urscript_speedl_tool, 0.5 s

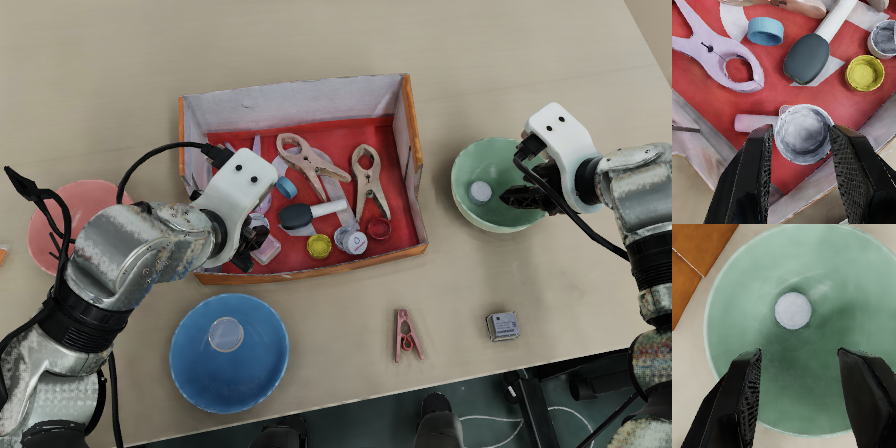R 223 587 309, -41 83 38, 77 9 63, 40. L -94 568 253, 29 83 47, 80 6 -60, 30. Camera 665, 0 91 41, 100 0 0

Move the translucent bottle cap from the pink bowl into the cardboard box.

speedl(in_tool([0.000, 0.000, 0.000, 0.00, 0.00, 0.00]), a=5) # right
rq_move(128) # right
speedl(in_tool([0.016, 0.013, 0.106, -0.04, 0.02, 0.05]), a=5) # left
rq_move(255) # left
